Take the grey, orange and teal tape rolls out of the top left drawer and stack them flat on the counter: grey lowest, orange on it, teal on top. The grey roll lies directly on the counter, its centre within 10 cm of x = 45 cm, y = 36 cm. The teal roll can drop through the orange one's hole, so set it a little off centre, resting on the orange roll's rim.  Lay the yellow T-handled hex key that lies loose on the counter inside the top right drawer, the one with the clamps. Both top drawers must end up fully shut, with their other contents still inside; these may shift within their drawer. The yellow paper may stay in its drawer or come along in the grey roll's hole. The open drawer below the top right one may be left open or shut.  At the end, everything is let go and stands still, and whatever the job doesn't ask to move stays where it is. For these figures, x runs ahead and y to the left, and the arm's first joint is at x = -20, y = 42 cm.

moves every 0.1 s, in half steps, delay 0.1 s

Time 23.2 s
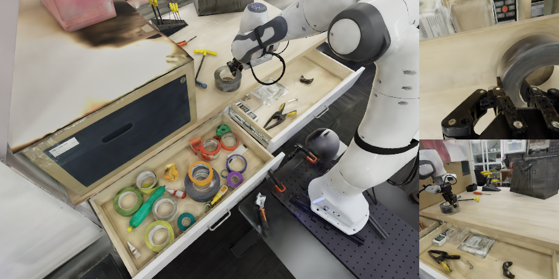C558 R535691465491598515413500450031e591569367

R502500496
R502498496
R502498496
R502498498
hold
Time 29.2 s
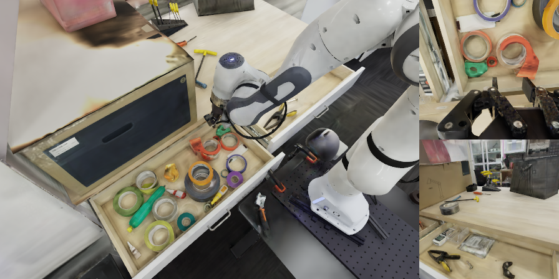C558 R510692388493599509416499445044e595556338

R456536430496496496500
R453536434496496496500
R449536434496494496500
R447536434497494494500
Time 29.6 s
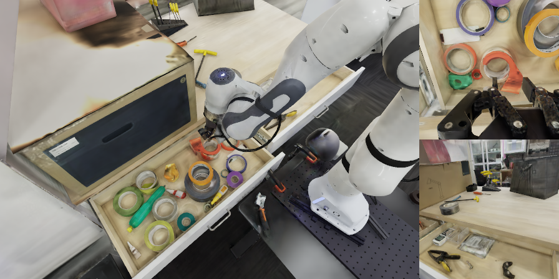C558 R505697376495600506418499443044e591557339

R445534435497496494500
R445536435497496494500
R445536435497496494500
R445536435497496494500
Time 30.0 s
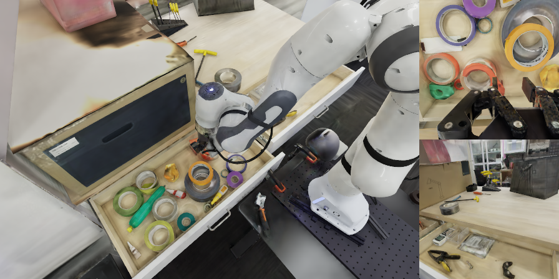C558 R498702364496600504420499440044e585560339

R445536433495496493500
R445536433495496493500
R447536436497496494500
R460526459499498494500
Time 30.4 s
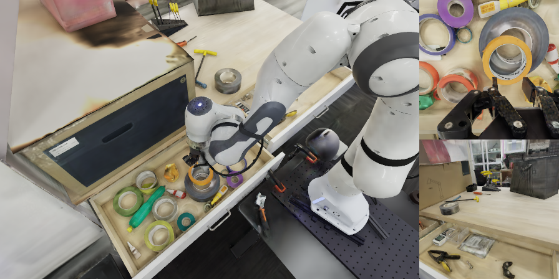C558 R491707352497600501422498437044e578563340

R467530468499498494500
R474532479501498494500
R478532483501500494500
R479534488
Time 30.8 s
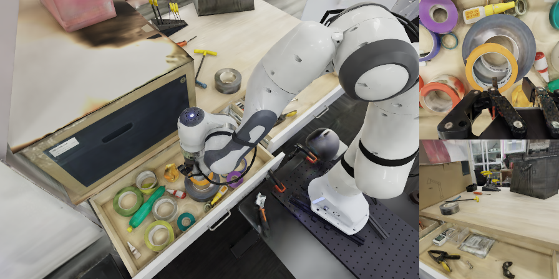C558 R488711345498600499423498436044e573566340

R483532492
R484530498
R486526502
R485522506
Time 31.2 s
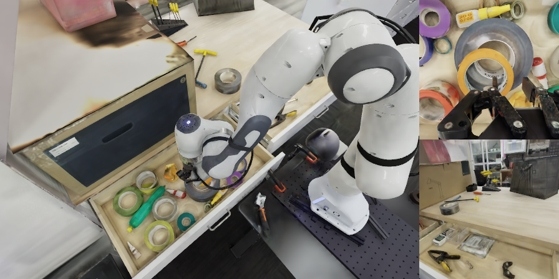C558 R487716342500600498423499436044e569569341

R487520507
R487520509
R487520507
R487516509
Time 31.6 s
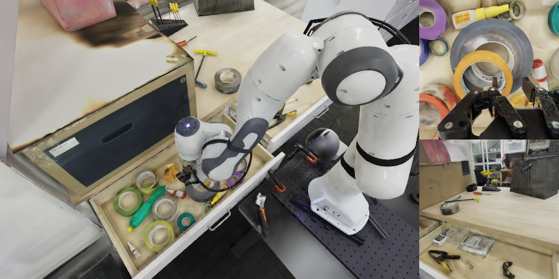C558 R486718341500600498423499436044e567570341

R489512511
R488506513
R490504513
R490502513
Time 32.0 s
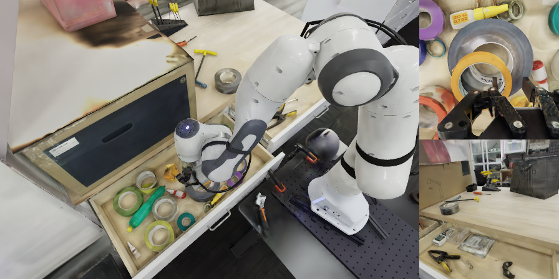C558 R486719341500600498423499436044e566571342

R490502513
R493504511
R495504506
hold
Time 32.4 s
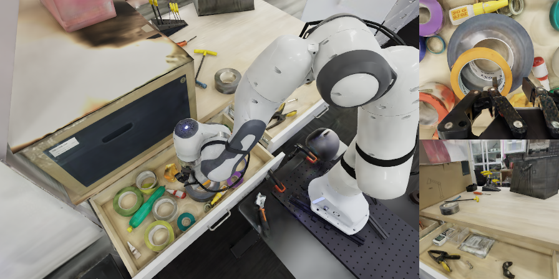C558 R485720342499600499423499436044e566572341

hold
hold
R504498500
R504496502
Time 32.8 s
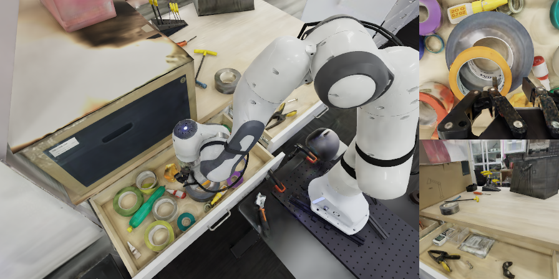C558 R484720342500600500423499436044e565572341

R504496502
R504496500
R504496500
R502498500
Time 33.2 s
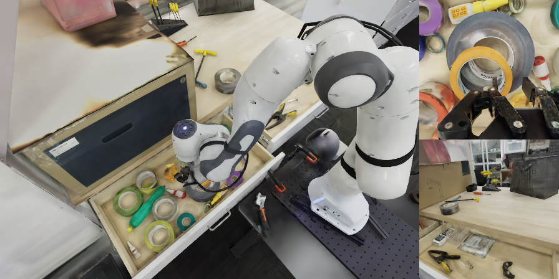C558 R484720343500600500423500436044e565572342

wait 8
R502504500
R502512500
R502520500
R502528500
R502536498
R500542496
R496536496
